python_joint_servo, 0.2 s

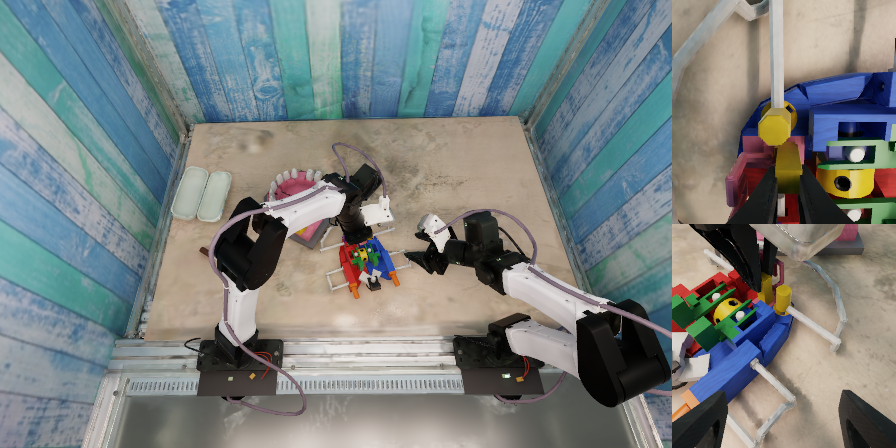R joints 20 62 21 2 -31 -24, 242 -122 92, 44 71 -55, 85 -52 1, 59. L joints -43 112 83 -48 8 30, 290 8 56, 6 -24 -97, -96 -29 1, 12. Camera -176 59 924, 50 1 -86, -1 -100 -2
right.servo_j([0.355, 1.081, 0.359, 0.032, -0.542, -0.416])
right.gripper.move(0.059)
left.servo_j([-0.748, 1.957, 1.447, -0.845, 0.142, 0.528])
left.gripper.move(0.012)

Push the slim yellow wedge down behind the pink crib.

right.gripper.move(0.060)
left.gripper.move(0.027)
